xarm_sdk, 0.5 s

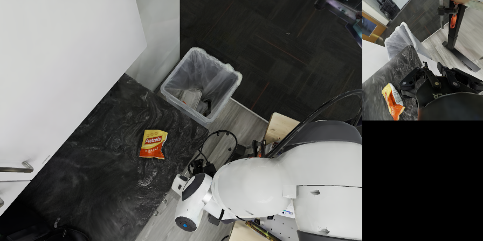R 351 28 31, -1 -61 -79, -69 58 -44, 38. Camera 426 112 998, 10 -24 -97, -92 -40 1
arm.set_servo_cartesian([350.9, 28.0, 31.4, -151.1, -25.3, -143.2])
arm.set_gripper_position(363)

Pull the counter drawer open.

arm.set_servo_cartesian([367.8, 71.3, -50.7, -142.8, -25.4, -134.5])
arm.set_gripper_position(367)
